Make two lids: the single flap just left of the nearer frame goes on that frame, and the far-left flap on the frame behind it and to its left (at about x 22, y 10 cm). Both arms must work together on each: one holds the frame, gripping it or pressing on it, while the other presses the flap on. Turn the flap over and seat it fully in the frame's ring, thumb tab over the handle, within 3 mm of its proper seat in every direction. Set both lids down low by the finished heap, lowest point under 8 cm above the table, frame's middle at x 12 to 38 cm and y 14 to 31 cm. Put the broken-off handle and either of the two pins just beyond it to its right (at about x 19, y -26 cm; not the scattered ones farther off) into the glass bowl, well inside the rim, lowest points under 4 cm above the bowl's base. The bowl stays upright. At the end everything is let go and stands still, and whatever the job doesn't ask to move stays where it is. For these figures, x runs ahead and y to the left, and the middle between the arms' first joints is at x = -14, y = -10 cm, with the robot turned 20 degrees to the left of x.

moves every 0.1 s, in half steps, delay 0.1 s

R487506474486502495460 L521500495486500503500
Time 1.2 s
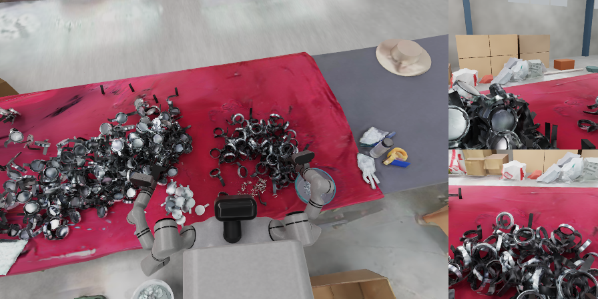C562 R580801407474562574595501532064e586785311 L417796398519527594598502480065e428785277

R471512446471502492460 L543498491474502506500
R478506461480498491472 L533496491480504511500
R484504460478500490490 L530500492480502511500e464488514
R475510444471504490500 L542500488472502510500e455486534
R478504461480500491500e527478528 L535496492480504511500
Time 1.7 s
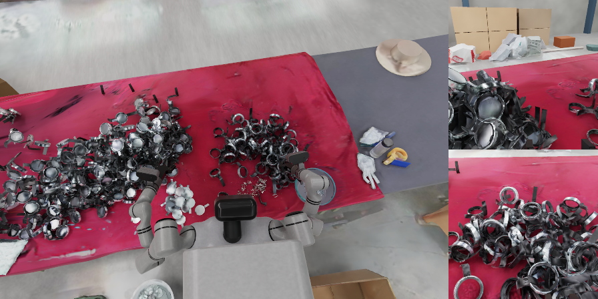C562 R574803395479577560596503529025e588782316 L426796396518545587598500479065e423783279

R481506460478500490500e530474530 L531496494480502511500
R479512446471502490500 L542500488470502508500
R482506463480498491500 L535492495482506509500
R482510463480498491500e515474535 L531492490482504509500
R476520447471502490500e523464540 L542498478471500507500
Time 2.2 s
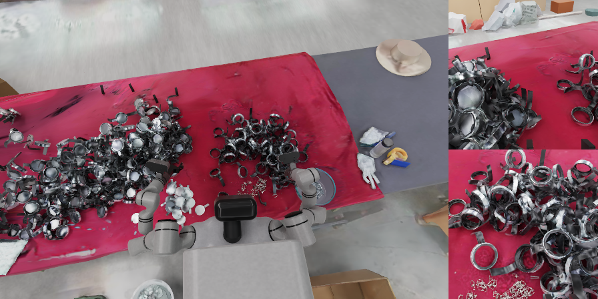C562 R568806384486590542596503527025e592777325 L435795393517563576597501478065e414780294

R486514464480498491500 L532490488482504509500
R487518469485498494500 L522490489486504510500
R479534456480502494500 L526496479481502506500
R471540446478500492500e504492508 L535494478480504508500
R474542450480500494500e502496504 L531494475478504507500
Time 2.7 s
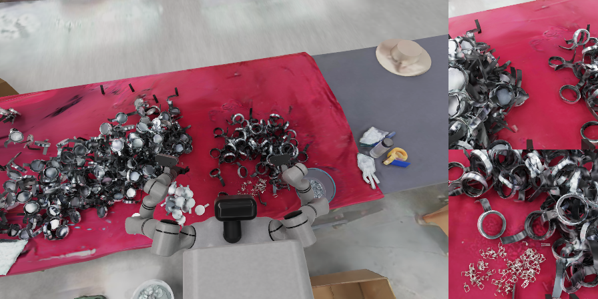C562 R563813373492597524597502524025e594773330 L443795388513578562597502477065e410773314

R477546455482500495500 L531494473478504507500e492446568
R475550456482500495500 L529494472478504507500e490442561
R482534470487502498500 L514496483488504506500
R482534470487502498500e508490506 L515494481487502505500
R480544462482502495500e512488508 L523498467479500505500e502452543
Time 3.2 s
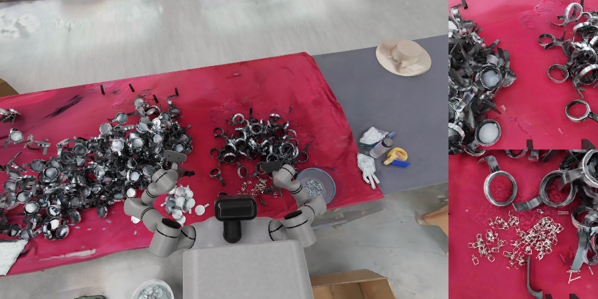C562 R557824362496600508597502523025e591775330 L449794382511587547597502475065e410762329

R480550455480500494500 L529494464479504505500e502444547
R485532475488500496500 L513494477488502506500
R480534472488500496500 L514496473487502505500
R479544464485502494500e496494512 L520498463481502504500e508458530
R471550454481502496500e494494515 L528498456478502504500e509448533
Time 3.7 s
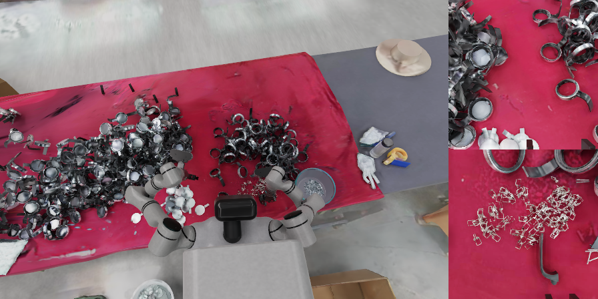C562 R553835352501600494598500522025e590775331 L455794373508594533597501474065e413753338

R487530474488500496500 L514494473487502505500
R494512491 L517494468484504506500
R496502499 L522496457479500505500
Re514482515 L528496456479502505500e513454523
Re518478517 L515498474488504504500e492452512
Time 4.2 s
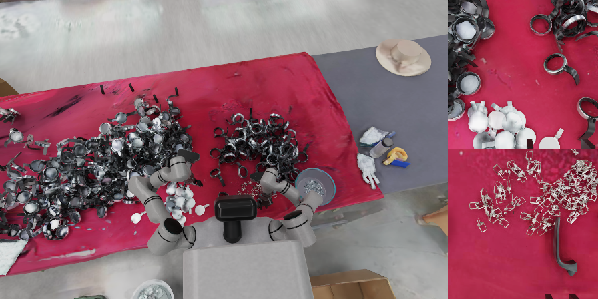C562 R550840347503599486598500521025e590774332 L460793363504599516596500473065e417745344

R502498504 L507496486492502502500
L509498480491500503500
L513498477491500503500e503466509
L511498481491502503500e495458507
Re512484511 L505496489493500503500
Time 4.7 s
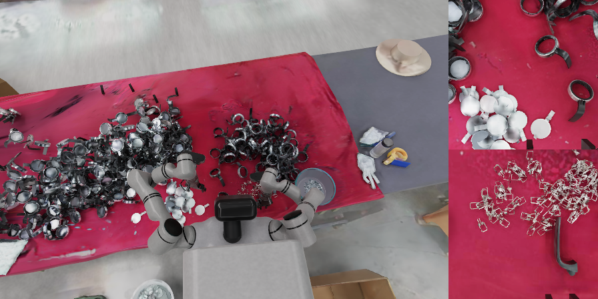C562 R550840348503599486598500521025e592771334 L464793357502600506596500472065e418737347

Re513482513 L506498492494500501500
R502498504 L507498490494500501500e494470501
L506500487494500501500e493462500
L504496491496498502500
L502498494
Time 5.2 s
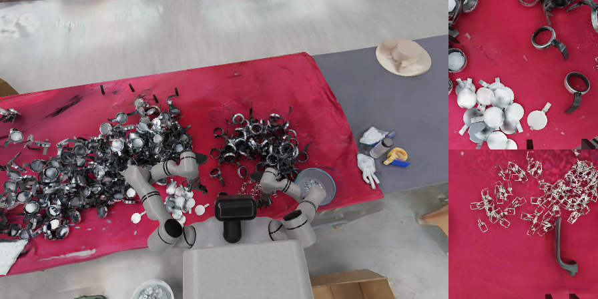C562 R550840348503599487598500522025e593769336 L465793355500600501596500472065e417730348

Le496482499
Le492484497
hold
hold
hold
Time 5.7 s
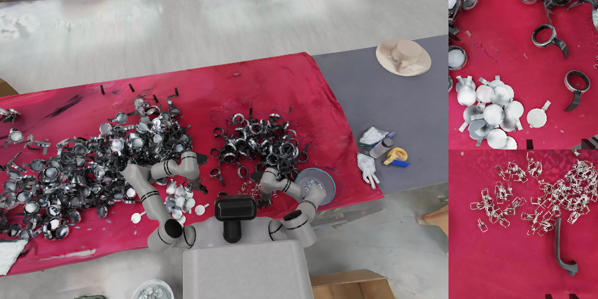C562 R550840348503599487598500522025e593769336 L465793354500600500596501472065e417727348

hold
R498510528508498503500
R494520554517496504500
R497526561519498504500
R497526554517496504500
R500532532511498502500
R501536513
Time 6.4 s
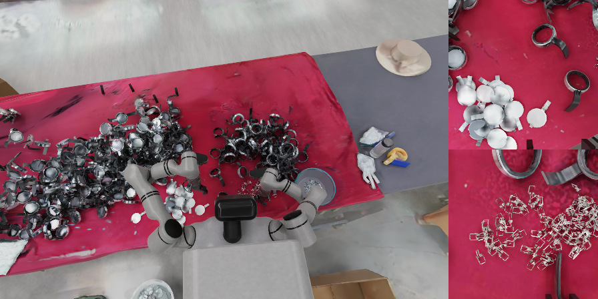C562 R549845360500600499597500525025e594769335 L465792354500600500596501472065e417727348

R500532500
R498526499
R498514499
R498504499
R500500500500500500476
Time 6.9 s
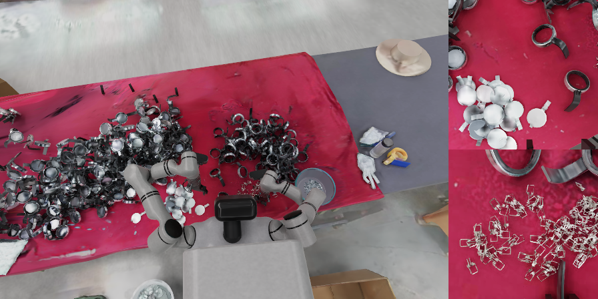C562 R549851360500600500597500524025e594771333 L465792354500600500596501472065e417727348

R500500500500500500476
R500502500500500500486
hold
hold
hold
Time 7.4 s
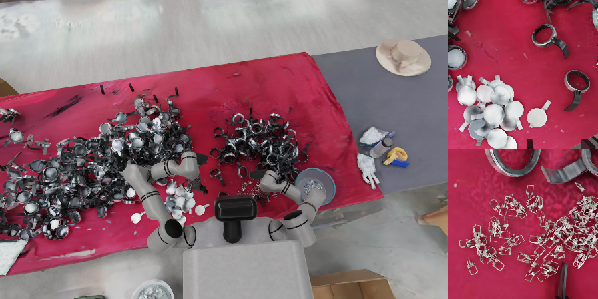C562 R549851360500600500597500524003e594771333 L465792354500600500596501472065e417727348

R500472500
R500444500
R506430502501514498498
R513430502501528498498
R513428502500532500498
R516428501498534499498
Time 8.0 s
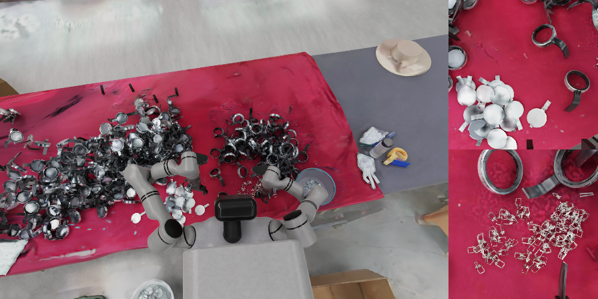C562 R550837361499600500599501510003e594768337 L465792354500600500596501472065e417727348

R516430501498534499498
R516430501501534498498
R509458501501518498498
R503488499e508482510
Re508486506
